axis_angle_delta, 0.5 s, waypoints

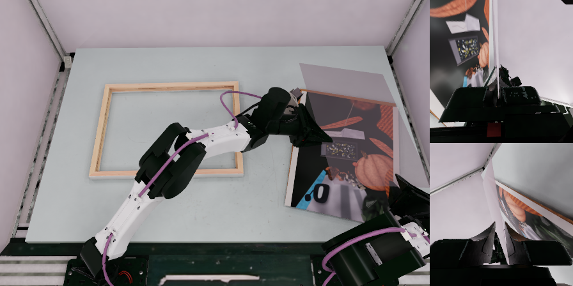R 210 -442 78, 86 -24 -45, -35 38 -86, 22. L 321 -265 120, 9 -96 -28, 4 -28 96, 2. Camera -163 20 942, 50 2 -87, 0 -100 -2

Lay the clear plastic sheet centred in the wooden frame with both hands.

right position: 0.0 0.1 0.1; rotation: 0.22 -0.91 0.34 0.4; gripper: 1.2
left position: 0.0 0.0 -0.2; rotation: 0.73 0.67 0.09 0.4; gripper: 0.0
